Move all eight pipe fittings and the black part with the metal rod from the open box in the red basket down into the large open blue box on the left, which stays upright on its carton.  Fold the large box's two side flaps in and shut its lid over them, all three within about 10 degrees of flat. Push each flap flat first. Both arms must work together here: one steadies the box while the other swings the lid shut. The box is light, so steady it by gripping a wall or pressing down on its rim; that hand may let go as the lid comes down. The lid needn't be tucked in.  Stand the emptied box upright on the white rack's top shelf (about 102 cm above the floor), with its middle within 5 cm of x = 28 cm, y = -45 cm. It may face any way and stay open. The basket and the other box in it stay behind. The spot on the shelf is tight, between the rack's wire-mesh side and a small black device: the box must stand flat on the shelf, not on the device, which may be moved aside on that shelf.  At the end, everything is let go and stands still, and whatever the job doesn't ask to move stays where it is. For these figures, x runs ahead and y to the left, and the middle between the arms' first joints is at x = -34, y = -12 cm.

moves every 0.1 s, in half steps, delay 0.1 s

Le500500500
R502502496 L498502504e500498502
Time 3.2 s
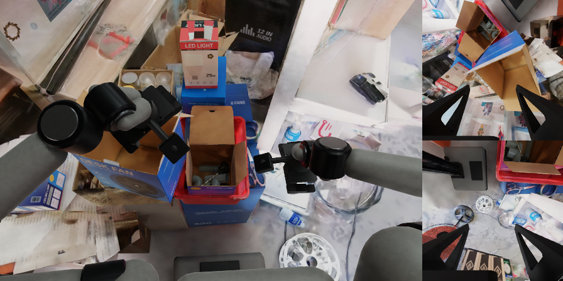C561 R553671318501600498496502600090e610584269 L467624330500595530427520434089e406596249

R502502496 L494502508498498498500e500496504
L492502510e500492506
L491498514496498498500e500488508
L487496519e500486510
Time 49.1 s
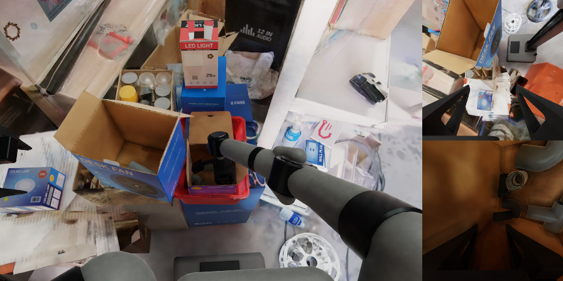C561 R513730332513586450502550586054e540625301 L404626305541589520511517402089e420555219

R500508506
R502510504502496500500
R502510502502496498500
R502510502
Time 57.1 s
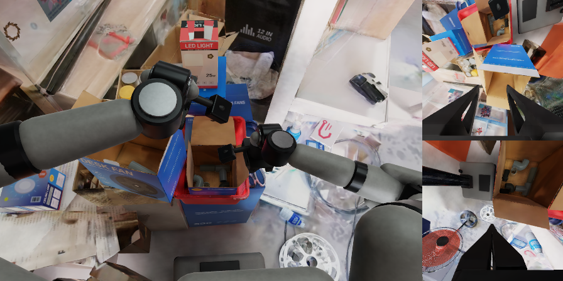C561 R532684327494598480488519597000e599617282 L480621336484596524475520405052e422564268

R612440501518500493500 L568606501500490490500e542546576
R610430507522502493500 L560610497501490486500e535560566
R598434513524504493500 L549612490499488484500
R584446504520506495500e523390439 L539616490499488482500
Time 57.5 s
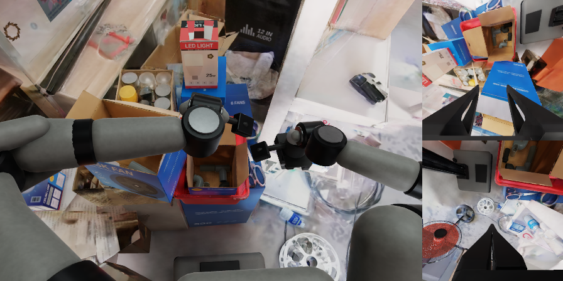C561 R554671326498600491489509599000e612597271 L493641337490596525483523404052e429574282

R558464495512506499500e508408452 L529622483499488482500
R550464500512506497500 L523620485499490484500
R532476502510504498500 L517604489499492488500
R518486495506502500500 L510590492500494490500
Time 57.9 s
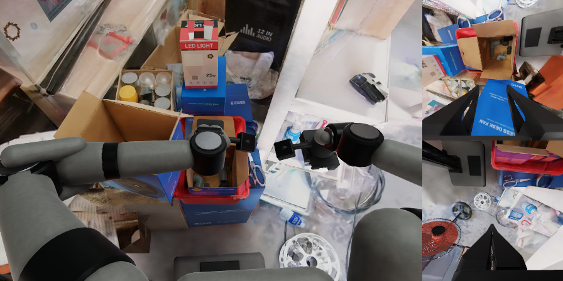C561 R566665324501600498494502600000e615582261 L498664335499597524494524403052e429595287

R506492500 L506566498502496494500
R498492504e492480496 L504552502504498498500e506530500
R492494506e490482500 L506536508e508514504
R491490516506498502500 L508528508504502500500
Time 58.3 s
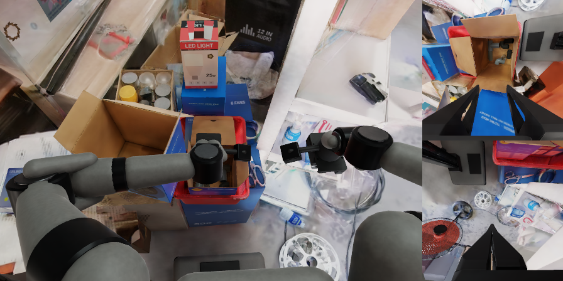C561 R569665321502600498496502600000e615577258 L498677334501597526498526403052e430605286

R487486523508496504500 L506514508
R489494512504498504500 L506506502
R494500504 L506500500
L506500502
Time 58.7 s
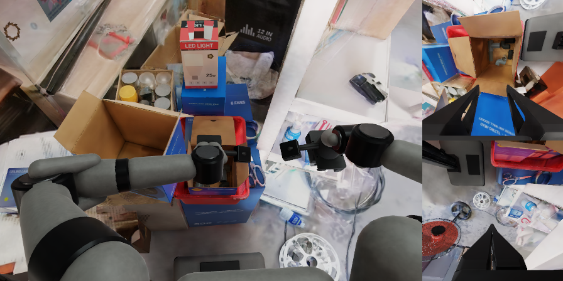C561 R568664324500600500495500600000e614576259 L498679335500596527497527404052e430607287

L506498502
L504500500
hold
hold
